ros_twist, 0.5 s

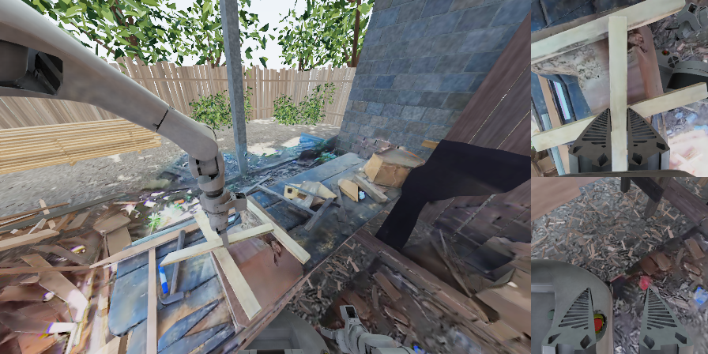R 228 -300 -178, 34 0 -94, 0 -100 0, 119. L 403 172 225, 0 0 -100, -94 -35 0, 37. Base. Camera 46 23 748, 84 -1 -54, -1 -100 1

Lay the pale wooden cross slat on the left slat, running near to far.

right_twist: {linear: {x: 0.000, y: 0.000, z: 0.000}, angular: {x: 0.00, y: 0.00, z: 0.00}}
right_gripper: {position: 0.119}
left_twist: {linear: {x: -0.028, y: 0.038, z: -0.002}, angular: {x: -0.01, y: 0.00, z: -0.47}}
left_gripper: {position: 0.030}
cmd_vel: {linear: {x: 0.000, y: 0.000}, angular: {z: 0.000}}
